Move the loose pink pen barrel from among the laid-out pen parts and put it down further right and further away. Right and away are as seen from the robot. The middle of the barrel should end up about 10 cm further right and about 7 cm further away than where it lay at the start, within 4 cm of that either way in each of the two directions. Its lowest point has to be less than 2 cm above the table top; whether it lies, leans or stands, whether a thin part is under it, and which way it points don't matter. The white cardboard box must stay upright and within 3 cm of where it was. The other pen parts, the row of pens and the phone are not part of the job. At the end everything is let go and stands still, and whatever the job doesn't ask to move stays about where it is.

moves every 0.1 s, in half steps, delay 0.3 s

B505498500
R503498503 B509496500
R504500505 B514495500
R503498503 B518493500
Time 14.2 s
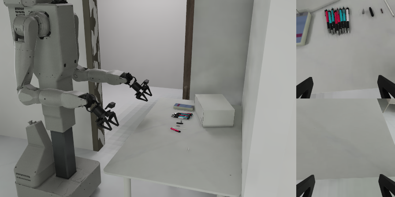C520 R454686624571561465465488407089e316657685 L504689757575563480463514408089e361657804 E500549

B519493500
B519493500
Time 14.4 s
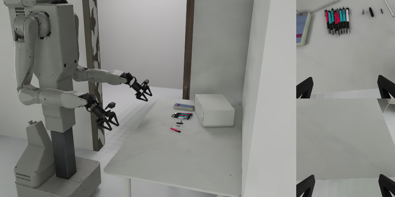C520 R454686623571561465465488407089e316657685 L505689756575563480463514408089e362657804 E500549

B519493500
B519493500
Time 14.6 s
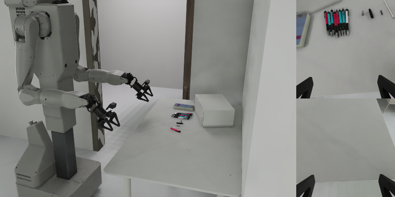C520 R456686622571561465465488407089e318657683 L506689755575563480463514408089e363657802 E500549

B519492500
B519492500
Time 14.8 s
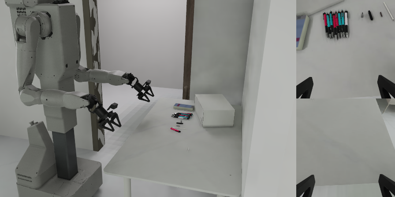C520 R458686620571561465465488407089e320657682 L508689753575563480463514408089e365657801 E500549

B519492500
B519492500
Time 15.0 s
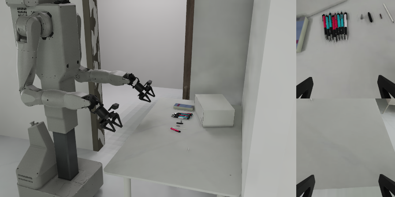C520 R460686619571561465465488407089e322657680 L510689752575563480463514408089e367657799 E500549

B519493500
B519493500
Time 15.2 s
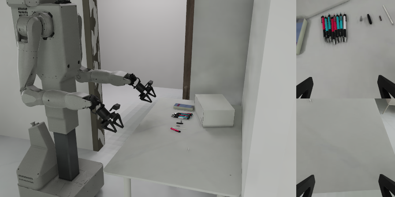C520 R462686617571561465465488407089e323657678 L512689750575563480463514408089e369657798 E500549

B519493500
B520492500
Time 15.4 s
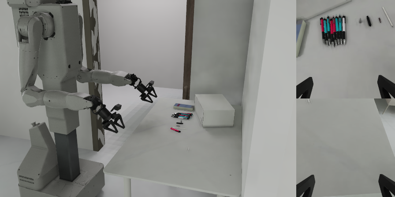C520 R463686615571561465465488407089e325657677 L514689748575563480463514408089e371657796 E500549

B520492500
B520492500
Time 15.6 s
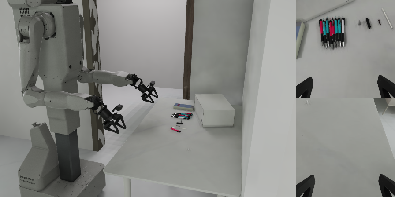C520 R465686614571561465465488407089e327657675 L516689747575563480463514408089e373657794 E500549

B519492500
B519492500
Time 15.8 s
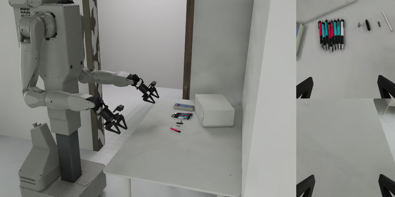C520 R467686612571561465465488407089e329657674 L518689745575563480463514408089e375657793 E500549

B519493500
B519493500
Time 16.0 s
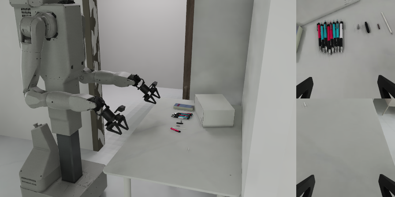C520 R469686610571561465465488407089e331657672 L520689743575563480463514408089e377657791 E500549

B519493500
B519493500
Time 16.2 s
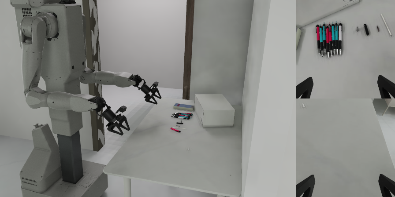C520 R471686609571561465465488407089e333657670 L521689742575563480463514408089e379657789 E500549

B519492500
B519492500
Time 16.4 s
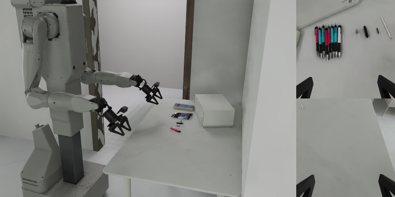C520 R473686607571561465465488407089e335657669 L523689740575563480463514408089e380657788 E500549

B519492500
B519492500
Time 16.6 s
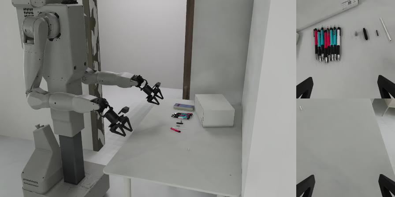C520 R475686606571561465465488407089e337657667 L525689739575563480463514408089e382657786 E500549

B519493500
B519493500
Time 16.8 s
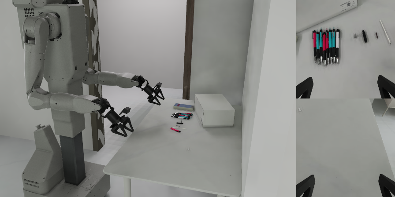C520 R477686604571561465465488407089e338657665 L527689737575563480463514408089e384657785 E500549

B519493500
B519492500
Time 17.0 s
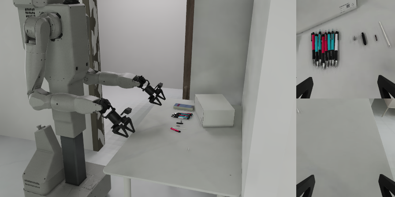C520 R479686602571561465465488407089e340657664 L529689735575563480463514408089e386657783 E500549

B520492500
B520492500
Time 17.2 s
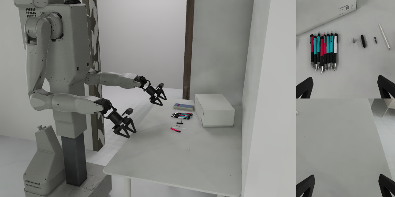C520 R480686601571561465465488407089e342657662 L531689734575563480463514408089e388657781 E500549

B520492500
B519493500
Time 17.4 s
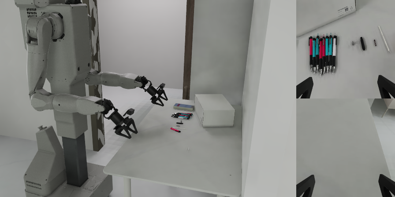C520 R482686599571561465465488407089e344657661 L533689732575563480463514408089e390657780 E500549

B514494500
B509496500
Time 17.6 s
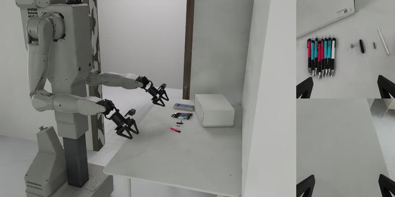C520 R484686597571561465465488407089e346657659 L535689730575563480463514408089e392657778 E500549

B505497500
hold
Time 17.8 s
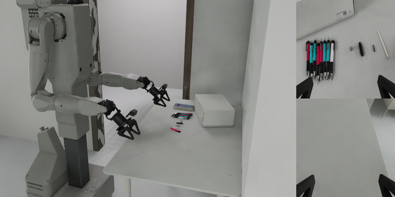C520 R486686596571561465465488407089e348657657 L537689729575563480463514408089e393657776 E500549

hold
hold
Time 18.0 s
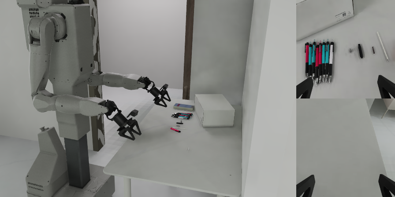C520 R487686595571561465465488407089e349657656 L537689728575563480463514408089e394657776 E500549

L500506470500508506479
L497514441500514513479
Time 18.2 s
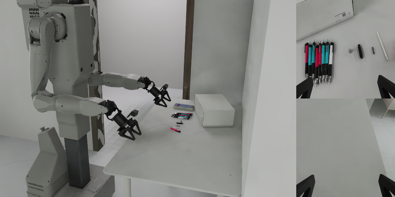C520 R487686595571561465465488407089e349657656 L538689728575563480463514408089e395657775 E500549

L501510434500514511490
L506510442499514509482
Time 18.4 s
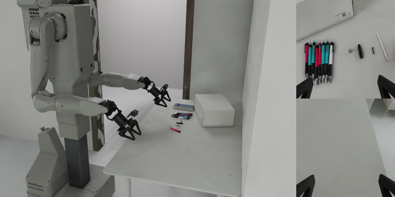C520 R487686595571561465465488407089e349657656 L537690727574564479462514408084e395657775 E500549

L504522441499516513481
L503524452500514513490
